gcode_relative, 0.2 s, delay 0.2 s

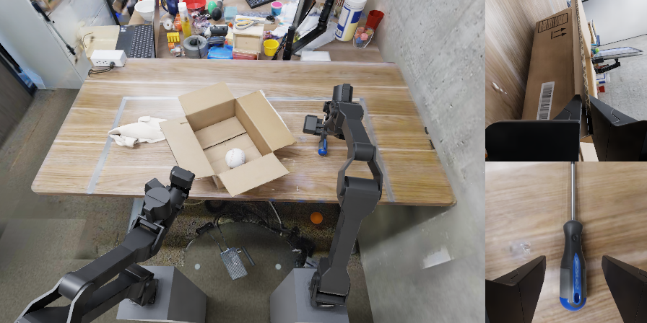R 522 -326 82, 43 -9 -90, -19 -98 0, 49. L 308 143 141, 94 -23 -26, 18 -33 93, 3. Camera -83 -30 854, 53 1 -85, 2 -100 0

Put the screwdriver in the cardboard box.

T1 G91 G1 X0.7 Y-0.3 Z-1.4 A0.0 B0.0 C0.0 S49.2
T2 G91 G1 X0.0 Y0.0 Z0.0 A0.0 B0.0 C0.0 S0.0
